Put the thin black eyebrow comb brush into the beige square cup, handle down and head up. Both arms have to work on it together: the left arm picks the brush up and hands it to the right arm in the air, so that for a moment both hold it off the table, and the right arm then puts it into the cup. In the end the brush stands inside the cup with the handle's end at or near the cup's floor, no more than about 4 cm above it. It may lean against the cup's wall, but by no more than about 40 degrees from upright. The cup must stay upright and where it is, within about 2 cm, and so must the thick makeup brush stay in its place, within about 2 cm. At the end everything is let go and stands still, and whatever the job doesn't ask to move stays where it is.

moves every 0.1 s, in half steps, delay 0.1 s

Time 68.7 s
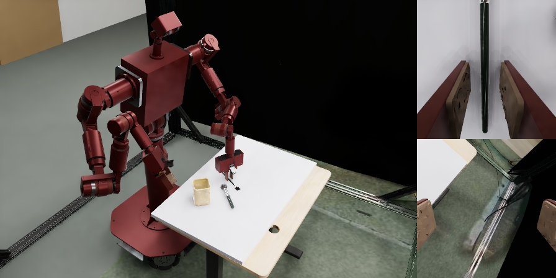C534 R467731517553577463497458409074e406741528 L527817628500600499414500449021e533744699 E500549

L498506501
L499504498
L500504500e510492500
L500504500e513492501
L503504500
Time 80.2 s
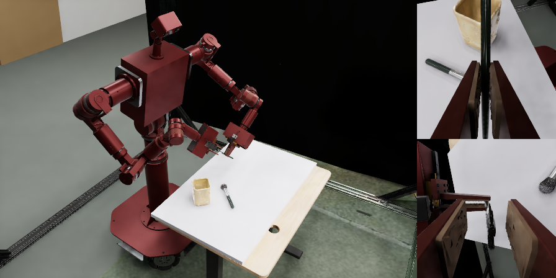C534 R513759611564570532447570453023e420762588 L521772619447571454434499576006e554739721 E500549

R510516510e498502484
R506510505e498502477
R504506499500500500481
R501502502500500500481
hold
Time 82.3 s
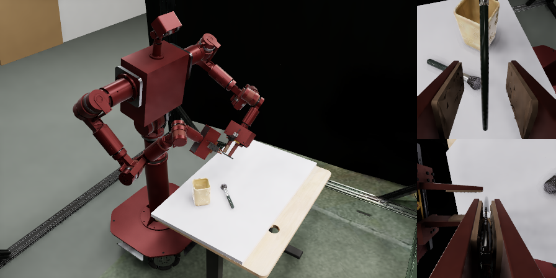C534 R515762613564570532447570453004e420762585 L523769621446571455435500576031e556737722 E500549

R481486481486488501497e514490455 L552444558
R476484478476482500497e522484442 L554444564
R472482471467474499497 L550454562
R468482466463468500497 L543462555
R467482465461466501497 L528476539
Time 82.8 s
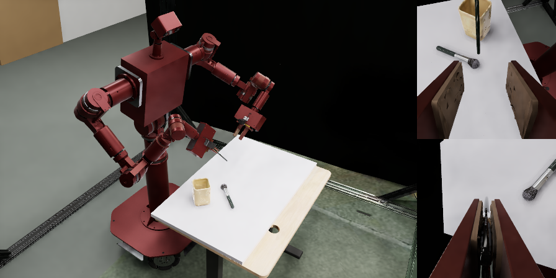C534 R509758607559576527456558431004e424759575 L536756636446571455435499576030e563732733 E500549

R465484466462466503497 L517488523e500502517
R464488464462464503497e524476472 L508496511e498506507
R467488465465464503497e520480483
R464492464468466506497
R464492464468462506497
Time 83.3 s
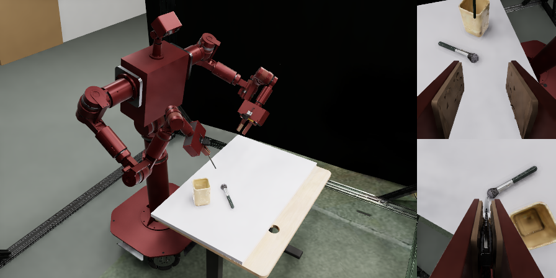C534 R499754598549586517484528405004e430752564 L540753641446571455435499576030e564731737 E500549

R465494466470464507497
R468494469472466506497e511486492
R471496474478472507497e508496504
R473500477485478506497
R480500480490486503497
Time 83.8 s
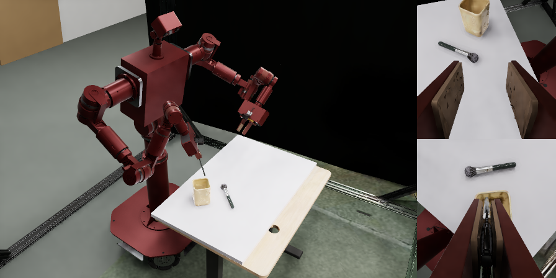C534 R490753590539592508514503401004e433747559 L540753641446571455435499576030e564731737 E500549

R484500485494494502497
R491500491e497506510
Re499508516
hold
hold
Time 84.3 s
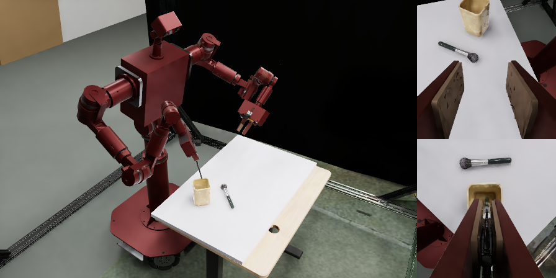C534 R487753587538592506519499402004e433747558 L540753641446571455435499576030e564731737 E500549

hold
R498512501
R498522501
R496546501503496500497
R493564500503494500497e445546513
R493572500500494500497e440548519
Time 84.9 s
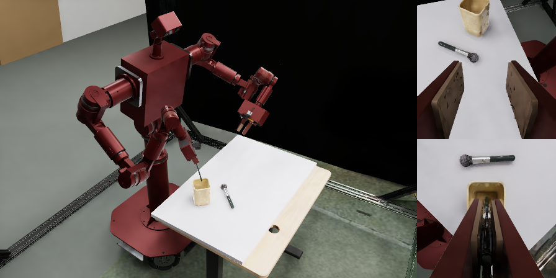C534 R487760587538592508521500402004e427751558 L540753641446571455435499576030e564731737 E500549

R494576499500492500497
R496566498
R494560499
R497548500
R496542498
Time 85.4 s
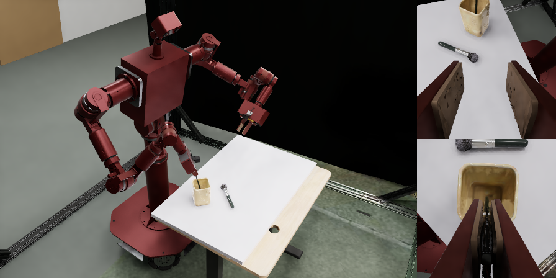C534 R486777587538592510525500403004e413761560 L540753641446571455435499576030e564731737 E500549

R497534500
R498530501
R500522500
R500516500
R500508500
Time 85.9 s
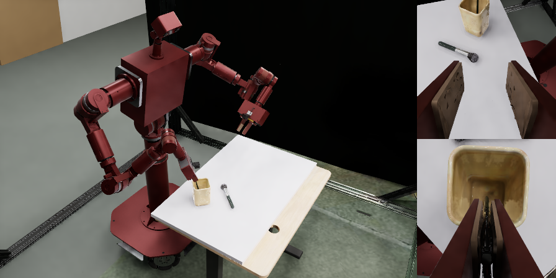C534 R486785587538592510525500403004e407763561 L540753641446571455435499576030e564731737 E500549

hold
hold
hold
R500500500500500500537
R500500500500500500537
R500500500500500500518
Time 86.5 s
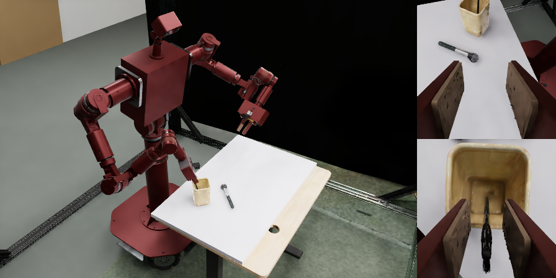C534 R486785587538592510525500403031e407763561 L540753641446571455435499576030e564731737 E500549

hold
hold
hold
R494488499
R490474497
R484442495
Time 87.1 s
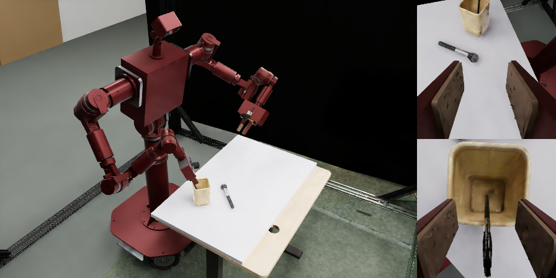C534 R485784587537592510525500403040e408763560 L540753641446571455435499576030e564731737 E500549

R478418494
R482416496
R488422497
R493446498
R497468500
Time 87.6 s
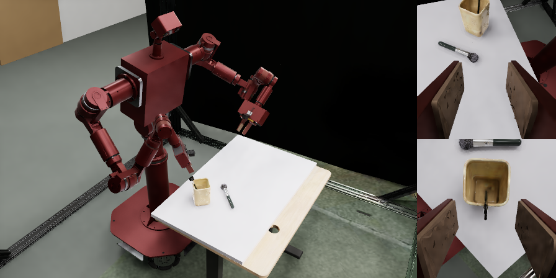C534 R480765585537592509525500403040e419757558 L540753641446571455435499576030e564731737 E500549

R497486500e514496509
Re504502509
hold
hold
hold
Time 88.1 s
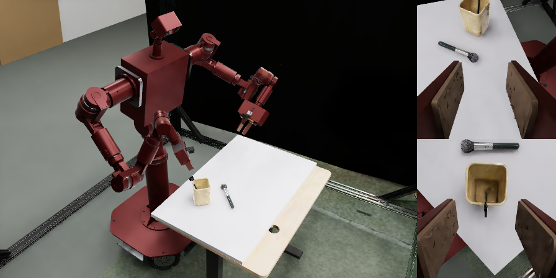C534 R480762585538592510525500403040e421756559 L540753641446571455435499576030e564731737 E500549

hold
hold
hold
hold
hold
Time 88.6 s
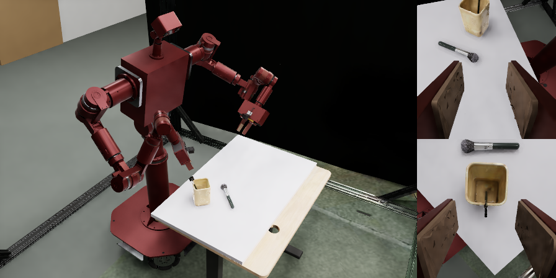C534 R480762585538592510525500403040e421756559 L540753641446571455435499576030e564731737 E500549

hold
hold
hold
hold
hold
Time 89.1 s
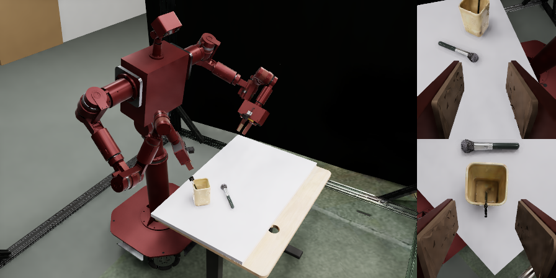C534 R480762585538592510525500403040e421756559 L540753641446571455435499576030e564731737 E500549

done
